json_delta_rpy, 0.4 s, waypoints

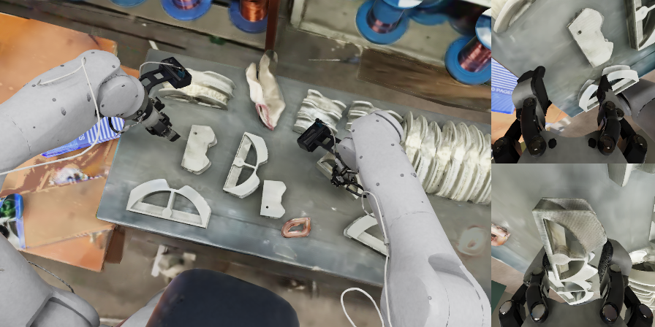R 498 -132 185, 0 -2 -100, 93 -38 0, 69. L 432 281 252, 11 -23 -97, -43 -89 16, 67. Camera 200 -4 1213, 22 9 -97, 37 -93 0

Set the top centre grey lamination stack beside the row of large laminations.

{"right": {"position": {"x": 27.2, "y": -34.3, "z": -36.5}, "rotation": {"roll": -0.1, "pitch": -0.5, "yaw": 0.0}, "grip": 0.24}}
